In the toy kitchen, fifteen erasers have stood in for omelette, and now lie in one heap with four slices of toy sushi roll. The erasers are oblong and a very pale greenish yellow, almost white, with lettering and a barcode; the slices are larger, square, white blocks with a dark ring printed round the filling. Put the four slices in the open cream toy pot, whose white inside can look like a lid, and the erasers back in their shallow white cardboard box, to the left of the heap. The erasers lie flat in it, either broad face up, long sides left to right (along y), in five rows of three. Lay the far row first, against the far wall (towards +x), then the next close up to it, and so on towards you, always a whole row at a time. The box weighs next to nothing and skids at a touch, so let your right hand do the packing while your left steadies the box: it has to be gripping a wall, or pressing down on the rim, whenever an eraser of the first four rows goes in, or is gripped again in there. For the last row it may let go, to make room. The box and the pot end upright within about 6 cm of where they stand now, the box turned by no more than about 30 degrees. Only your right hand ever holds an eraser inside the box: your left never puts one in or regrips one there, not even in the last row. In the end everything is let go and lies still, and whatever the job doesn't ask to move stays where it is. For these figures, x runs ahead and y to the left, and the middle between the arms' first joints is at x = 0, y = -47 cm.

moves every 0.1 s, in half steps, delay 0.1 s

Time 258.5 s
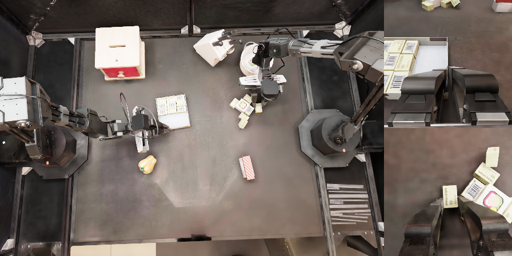C577 R562722321505578438400501494019 L481718302590542513485501599001

R500500500500500500492
R500500500500500500492
hold
hold
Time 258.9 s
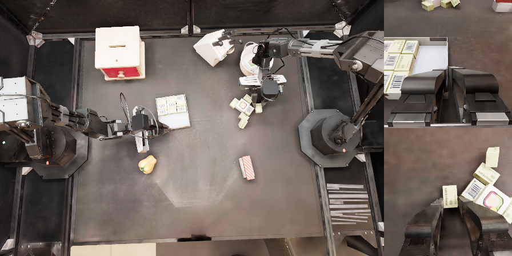C577 R562722321505578438400501494019 L481718302590542513485501599001

R500470502508500508490
R498440502517500517490
R480432497521514515490
R464442490520528507490
R445460482516536503490
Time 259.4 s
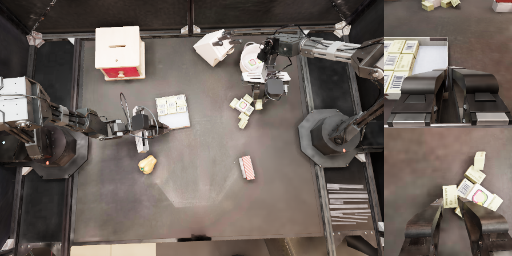C577 R559713322496584446400495499019 L481718302590542513485501599001

R433468479514536503490
R425480479512538501490
R423488481512538501490
R417490484512538503490
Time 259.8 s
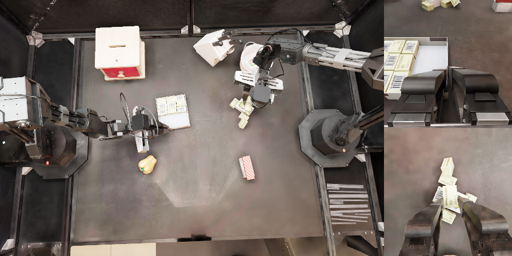C577 R548709319486588455403495522019 L481718302590542513485501599001

R413490486510538504490
R413490486508538504490
R413494486506538504490
R415498486504538504490
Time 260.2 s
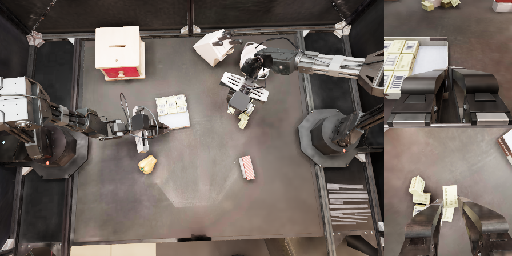C577 R534708316476591465411493545019 L481718302590542513485501599001

R413498486502538504490
R411496486500538506490
R411496486500538508490
R413496486500538510490
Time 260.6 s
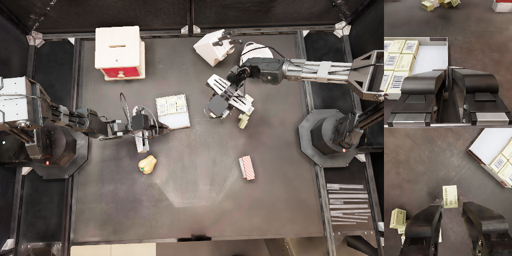C577 R520708313467590473425492565019 L481718302590542513485501599001

R411494486499538512490
R411492486497538512490
R411492486497538514490
R410492488497536518490
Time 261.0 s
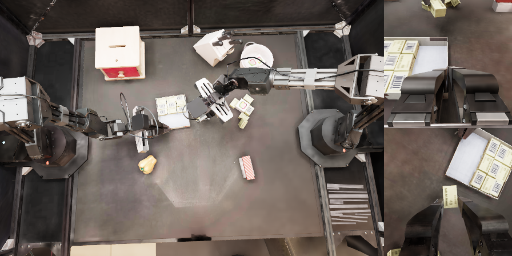C577 R505709310457588481444491582019 L481718302590542513485501599001

R411492486497536520490
R412496490499536522490
R422498495499532520490
R436496499501524518490
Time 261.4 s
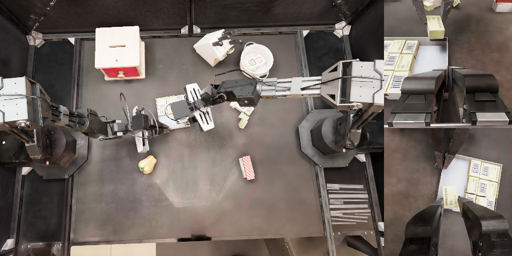C577 R492710308446584490465489593019 L481718302590542513485501599001

R448498508501518516490
R456496510501512514490
R463498512502510510490
R467496511502508510490
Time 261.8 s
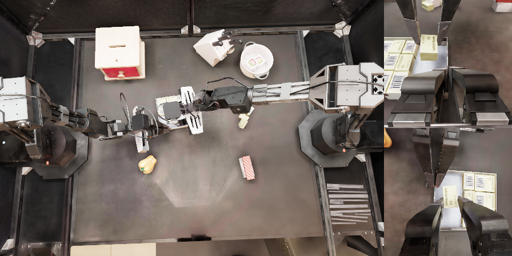C577 R485712309441580496476487596019 L481718302590542513485501599001

R470492509502506510490
R472492505502506508490
R472490507502506508490
R474492505502506510490
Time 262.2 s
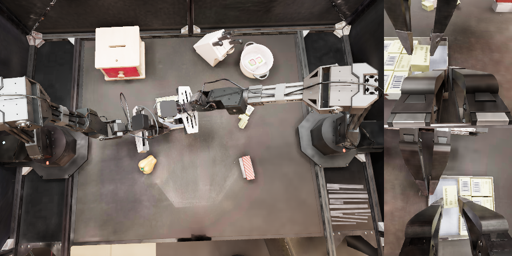C577 R482714310439579499481487597019 L481718302590542513485501599001

R476490503502504510490
R480486503502504508490
R484482499502502506490
R486482499
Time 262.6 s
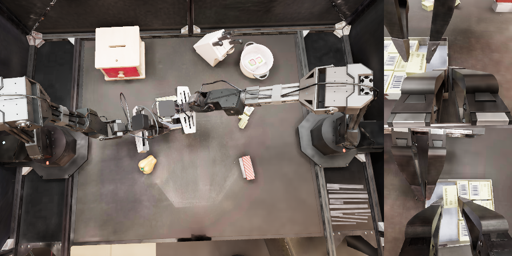C577 R480715311437578500483486598019 L481718302590542513485501599001

R488484499
R488484499
R488484499
R490486500
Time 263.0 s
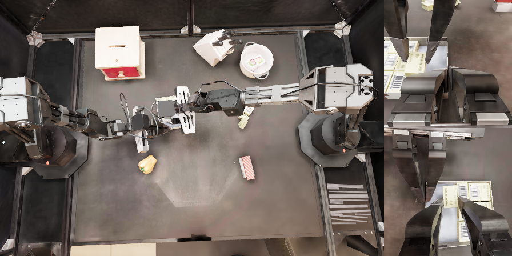C577 R479714311437578501483486598019 L481718302590542513485501599001

R494490500
R496494500
R498494502
R500496500
